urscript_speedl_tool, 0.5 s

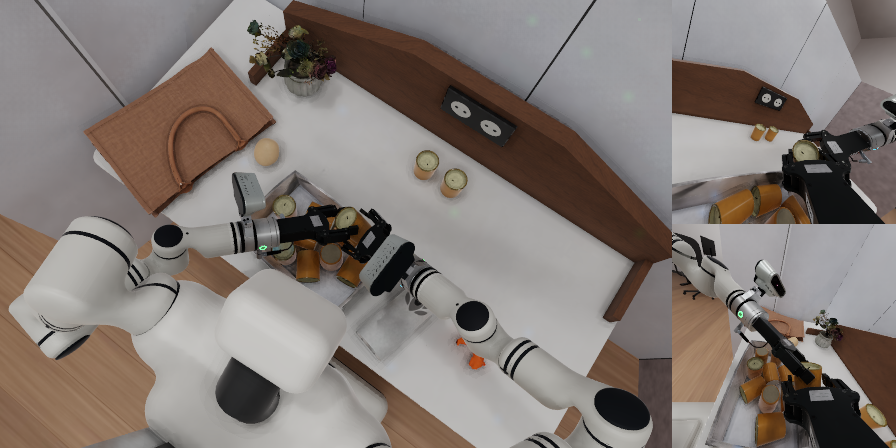R 31 942 260, -52 58 63, 61 -27 74, 61. L 12 935 271, 94 27 22, 33 -50 -80, 51. Camera 1118, -1 96 27, 100 1 0

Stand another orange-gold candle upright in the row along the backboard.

speedl(in_tool([-0.019, -0.014, -0.075, 0.26, -0.16, -0.11]), a=5) # right
rq_move(0) # right
speedl(in_tool([0.016, -0.051, 0.004, 0.09, -0.08, 0.12]), a=5) # left
rq_move(101) # left
